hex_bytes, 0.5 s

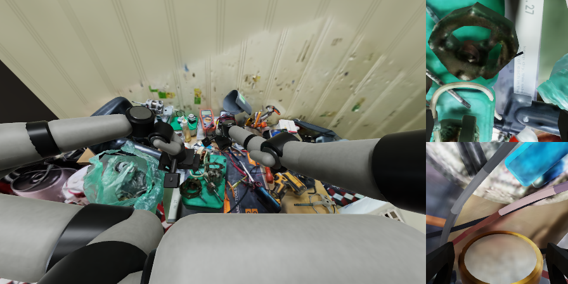R 43 606 562, -1 98 20, -44 -19 88, 66. L -116 444 281, -1 100 2, -100 -1 2, 89. Base. Camera 631, 0 72 70, 100 0 0

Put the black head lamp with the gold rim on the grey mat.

8688067E480E82C7EFDF780080080080080080001B800800800
